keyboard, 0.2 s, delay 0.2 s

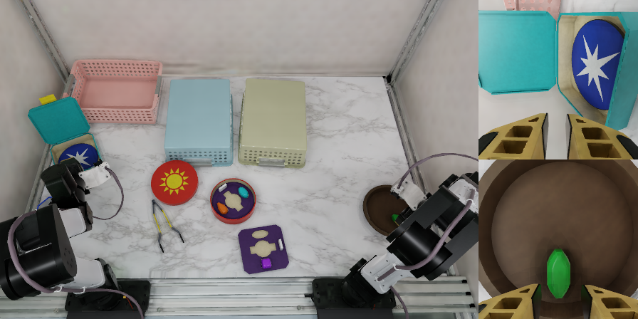R 465 916 366, -14 96 25, 74 -7 67, 31. L -450 875 495, -36 42 83, 17 91 -38, 13. Camera 969, 1 86 51, 100 -1 0

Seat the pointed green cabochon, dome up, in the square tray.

R> f3 w1 x1 L> x1
